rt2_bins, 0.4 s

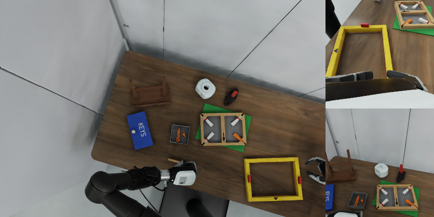R 378 -302 111, -18 73 -66, 97 24 1, 24, tips -54 130 170, -51 173 166, -38 120 98, -57 127 97, -78 130 93. L 253 211 66, 46 -6 -89, -22 -97 -5, 28, tips 62 127 171, 57 177 164, 42 123 105, 60 125 99, 80 126 100. Camera 303 350 1218, 14 4 -99, 27 -96 0

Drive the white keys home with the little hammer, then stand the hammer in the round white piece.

0 128 128 128 128 128 128 181 128 128 128 128 128 128 128 128 128 128 128 128 128 128 128 127 130 126 99 111 177 163 128 128 128 128 128 128 128 128 128 128 128 128 128 128 128
